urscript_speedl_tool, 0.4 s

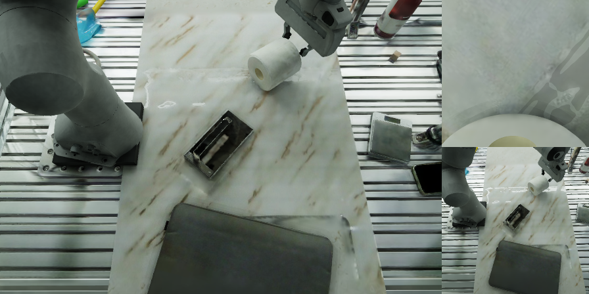R 198 619 559, -24 96 -15, 58 1 -81, 56. Camera 709, -1 92 38, 100 1 0

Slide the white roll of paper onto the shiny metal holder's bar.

speedl(in_tool([-0.064, -0.018, 0.021, -0.09, 0.00, -0.36]), a=5)
rq_move(72)
